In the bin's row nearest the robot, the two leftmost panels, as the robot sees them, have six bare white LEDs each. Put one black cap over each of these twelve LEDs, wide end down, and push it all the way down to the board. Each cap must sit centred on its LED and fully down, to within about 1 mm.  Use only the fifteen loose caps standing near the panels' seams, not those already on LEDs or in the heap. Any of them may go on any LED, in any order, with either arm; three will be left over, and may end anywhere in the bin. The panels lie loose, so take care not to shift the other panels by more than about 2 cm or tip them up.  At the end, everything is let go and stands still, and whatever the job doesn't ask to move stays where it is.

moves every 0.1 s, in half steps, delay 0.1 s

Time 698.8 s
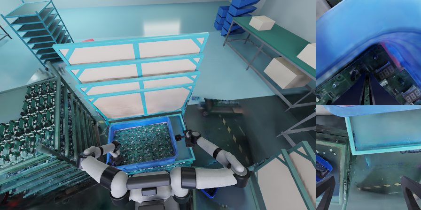C552 R555755352502600503493497600089e585663277 L405801319486594470414503552005e395685299

L500506496
L500506498
L500506498
L502506496
L502506496
L502506496
L502506496
L502508494
L503510492
L503512492
L503514490
L503514492
L503516492
L503516492
L505514490
L505514490
L503514492
L503514492
L503514490
L503514490
L503514490
L502504498500500500514
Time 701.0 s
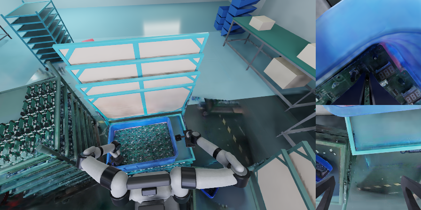C552 R555755352502600503493497600089e585663277 L405801319486594471414503551005e395685299

L498494506500500500506
L500494504
L502496502
L500496502
hold
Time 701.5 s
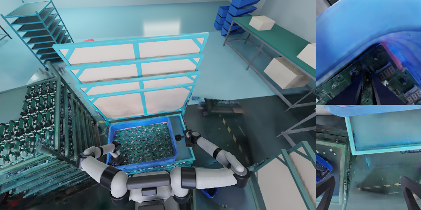C552 R555755352502600503493497600089e585663277 L405801319486595471414503551012e395685299

L500496502
hold
L498486500
L498476500
L500466500
L498464496
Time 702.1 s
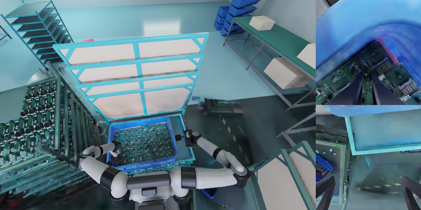C552 R555755352502600503493497600089e585663277 L405798321485595471415503552012e395683298

L520474504502496500500
L541488513504496498500
L559498517504496498500
L570500524504498498500
L575502520504498498500
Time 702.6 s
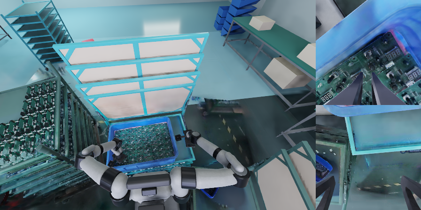C552 R555755352502600503493497600089e585663277 L413794323487595472413502549012e396681299

L575502520504498498500
L575502520504496498500
L574502524504496498500
L547502518
L545502520504498498500
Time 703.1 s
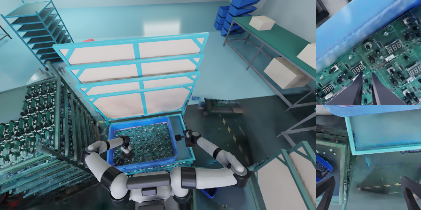C552 R555755352502600503493497600089e585663277 L431793327489596474412503547012e401683305

L552504520506496501500
L574502524506496499500
L551500516
L547502518504498498500
L550504522506496501500
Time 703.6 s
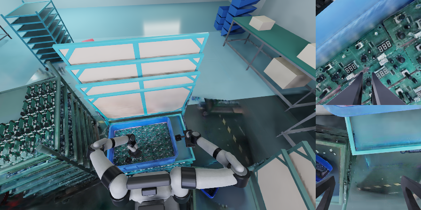C552 R555755352502600503493497600089e585663277 L444794330491597476411503546012e406685311

L574502524506496499500
L553500516
L547502514502496500500
L553504518504494502500
L574504522504496498500
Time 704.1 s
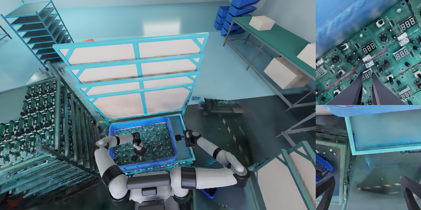C552 R555755352502600503493497600089e585663277 L456794335491597479410501543012e411686315

L553502512
L547504514504496500500
L553504518504494502500
L575504518504496498500
L553502510
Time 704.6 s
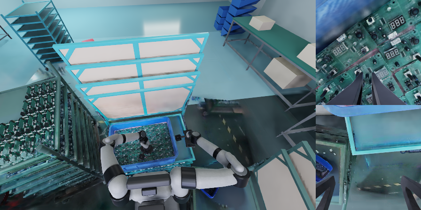C552 R555755352502600503493497600089e585663277 L471794340492598482409500541012e419689320

L545504512
L553506518502494500500
L575502520504494498500
L555500509
L542508507502498500500
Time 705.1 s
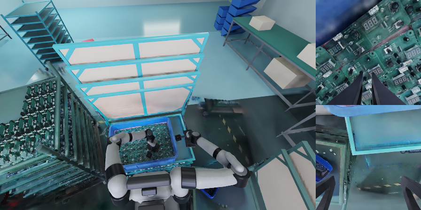C552 R555755352502600503493497600089e585663277 L485794344494599485408501539012e427692324

L531514513
L539512511504496500500
L540508505
L526508504502496498500
L514514505
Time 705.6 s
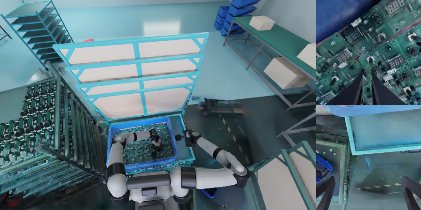C552 R555755352502600503493497600089e585663277 L493796346495599487407500538012e433696326

L506518502
L504518502
L506514501
L504514502
L502514500
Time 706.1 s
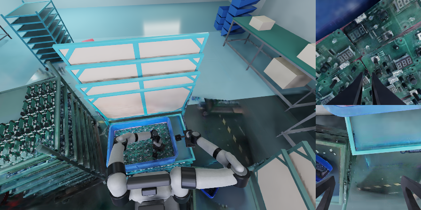C552 R555755352502600503493497600089e585663277 L495799346495599487407500537012e435698326

L502514500
L502512500
L502508500
L500504500
hold
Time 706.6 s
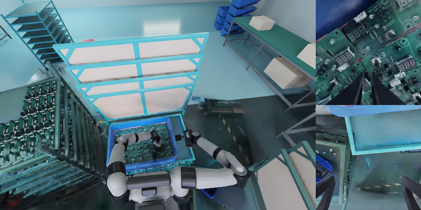C552 R555755352502600503493497600089e585663277 L495800346495599487407500537012e435700326

hold
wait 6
L500504500
L500508498
L500508498
L500506498
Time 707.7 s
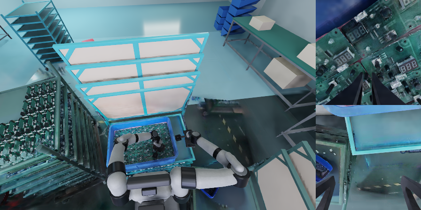C552 R555755352502600503493497600089e585663277 L495801346495599487407500536012e435700326

L502508500
L502510500
L502506498
hold
hold
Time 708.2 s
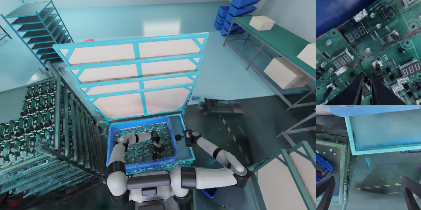C552 R555755352502600503493497600089e585663277 L495803346495599487407500536012e436702326

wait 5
L500500500500500500494
L500500500500500500494
hold
hold
hold
hold
L500486502500500500506
L500474502
L490458499500494500500
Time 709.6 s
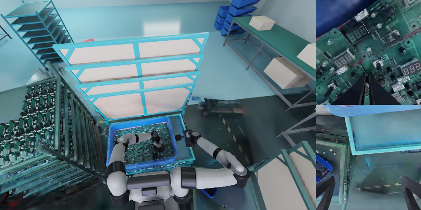C552 R555755352502600503493497600089e585663277 L496802346496599487407501536006e435701326

L478450500502486502500
L448460496502474504500
L427474490502466504500
L437492489499476506500
L435498490499476506500
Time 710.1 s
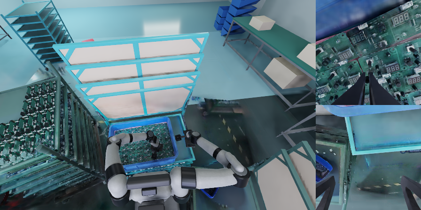C552 R555755352502600503493497600089e585663277 L489793343499599487402502520006e425692323

L437498485500472502500
L441496485500476502500
L437502487500476502500
L447498488500474500500
L451498484500476500500
